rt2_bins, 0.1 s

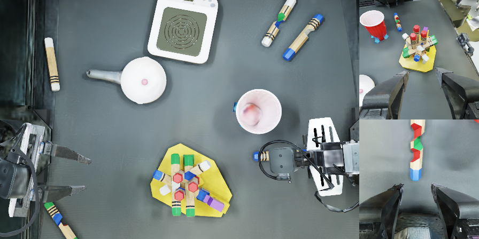R -19 -258 79, 0 2 -100, 99 10 0, 37. L -51 206 254, -16 -84 -52, -98 18 1, 37. Camera 7 -5 863, 7 6 -100, 0 -100 -6

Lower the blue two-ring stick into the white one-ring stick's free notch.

0 128 127 126 128 128 127 99 128 128 129 128 128 128 102
